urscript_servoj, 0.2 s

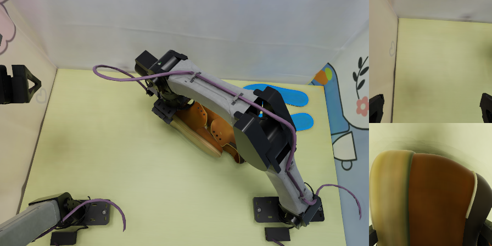R joints 47 135 114 -70 2 -2, 309 18 57, 1 -4 -100, 75 -66 3, 72. L joints 12 74 91 -80 7 11, 272 345 313, 46 -3 -89, -3 -100 2, 89. Camera 55 -4 728, 29 -1 -96, -1 -100 1
servoj([0.8267, 2.3646, 1.9867, -1.2243, 0.0332, -0.0263]) # right
rq_move(50) # right
servoj([0.2043, 1.2920, 1.5806, -1.3942, 0.1252, 0.1947]) # left
rq_move(1) # left

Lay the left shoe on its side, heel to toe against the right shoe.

servoj([0.8302, 2.3625, 1.9900, -1.2311, 0.0363, -0.0244]) # right
rq_move(165) # right
rq_move(0) # left
